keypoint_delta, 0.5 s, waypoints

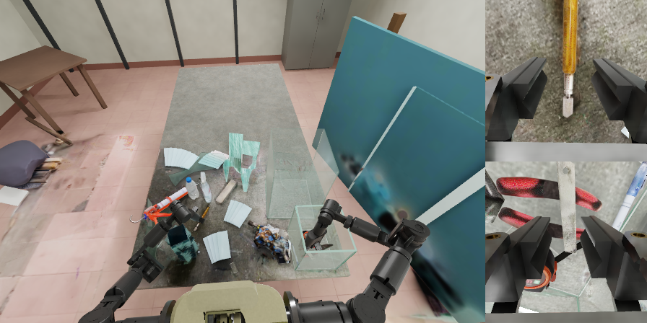R 329 1198 404, 0 100 -1, -91 0 -42, 27. L -299 1217 581, 11 96 25, 92 -1 -40, 42. Camera 1268, -2 76 65, 100 2 0

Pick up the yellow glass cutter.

R500500500504500502496500498 L504532508461502515538501481
